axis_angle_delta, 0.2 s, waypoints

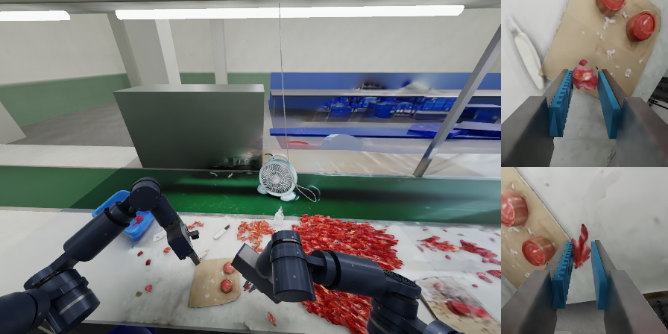R 405 2 50, 13 27 -95, -51 -81 -30, 15. L 482 191 74, -16 -35 -92, -82 -47 33, 21. Base. Camera 143 -3 669, 85 0 -53, 0 -100 0

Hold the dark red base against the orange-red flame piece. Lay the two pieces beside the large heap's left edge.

right position: 0.1 0.5 0.3; rotation: 0.05 -0.37 0.93 16.8; gripper: 1.2
left position: -0.4 -1.3 0.3; rotation: -0.51 -0.19 -0.84 10.5; gripper: 1.7
base: 0.0 0.0 0.0
